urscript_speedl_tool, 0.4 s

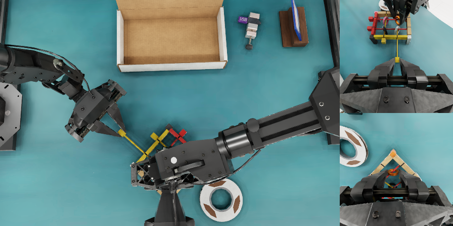R -5 723 5, 0 100 -9, -100 0 -4, 31. L -124 727 113, 57 66 -49, -65 1 -76, 11. Camera 766, 0 98 21, 100 0 0

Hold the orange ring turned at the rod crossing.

speedl(in_tool([-0.002, 0.001, 0.001, 0.00, 0.00, 0.00]), a=5) # right
rq_move(255) # right
speedl(in_tool([0.016, -0.003, 0.015, -0.01, -0.02, 0.02]), a=5) # left
rq_move(255) # left
